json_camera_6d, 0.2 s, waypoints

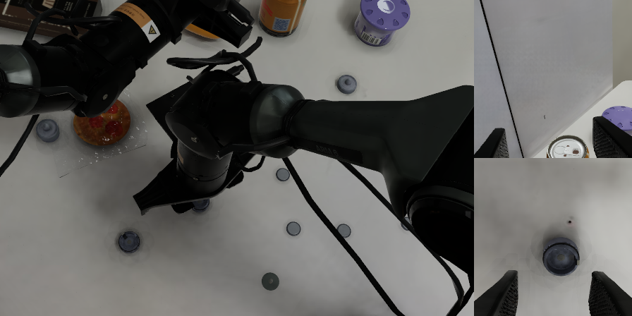R -50 44 694, -12 39 92, 85 -43 29, 41. L -11 -224 605, 61 -67 43, 77 63 -10, 50. Camera 708, 10 -38 -92
{"right": {"position": [-0.050, 0.044, 0.694], "rotation": [-0.509, -0.814, 0.279, 0.853, -0.434, 0.291], "gripper": 0.041}, "left": {"position": [-0.011, -0.224, 0.605], "rotation": [0.205, -0.391, -0.897, 0.768, 0.632, -0.099], "gripper": 0.050}}

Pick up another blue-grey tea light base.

{"right": {"position": [-0.048, 0.044, 0.697], "rotation": [-0.504, -0.815, 0.286, 0.857, -0.430, 0.283], "gripper": 0.042}, "left": {"position": [-0.012, -0.225, 0.605], "rotation": [0.202, -0.390, -0.898, 0.770, 0.630, -0.100], "gripper": 0.050}}
